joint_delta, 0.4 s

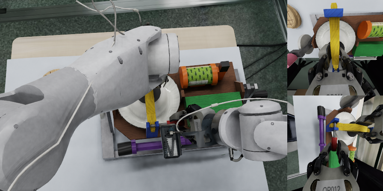R joints 22 -38 -25 -128 -23 -14 42, 367 -38 225, 33 54 -77, 90 7 43, 18. L joints -35 -90 49 -80 -85 38 -38, 478 27 218, 19 0 -98, 4 -100 1, 24. Camera 129 62 1014, 37 -3 -93, -7 -100 0

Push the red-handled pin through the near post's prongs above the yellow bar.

R495479505504507516504482 L500500500500500500500476
